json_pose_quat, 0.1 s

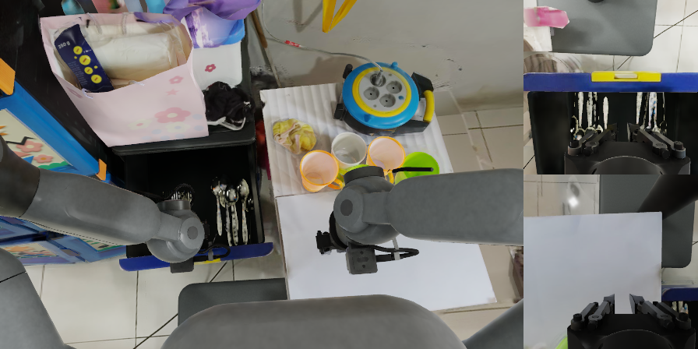R 253 -175 117, 0 0 -100, -4 100 0, 24. L 337 131 1, 21 1 -98, -5 100 0, 15. Camera 102 -17 976, 36 -2 -93, -6 -100 0
{"right": {"position": [0.253, -0.175, 0.117], "rotation": [0.001, -0.020, 1.000, 0.000], "gripper": 0.024}, "left": {"position": [0.337, 0.131, 0.001], "rotation": [0.105, -0.025, 0.994, 0.005], "gripper": 0.015}}

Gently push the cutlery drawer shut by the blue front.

{"left": {"position": [0.313, 0.129, -0.007], "rotation": [0.098, -0.020, 0.995, 0.005], "gripper": 0.017}}
